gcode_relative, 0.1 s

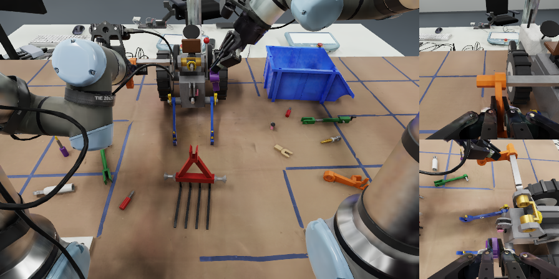R 494 -55 235, 10 58 -81, 99 -3 10, 10. L 519 189 213, 86 0 -51, -1 -100 0, 11. Camera -127 -1 562, 71 -5 -70, -5 -100 1

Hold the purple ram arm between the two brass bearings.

T1 G91 G1 X7.2 Y5.2 Z5.2 A0.7 B-0.8 C0.3 S0.0
T2 G91 G1 X0.0 Y0.0 Z0.0 A0.0 B0.0 C0.0 S0.0
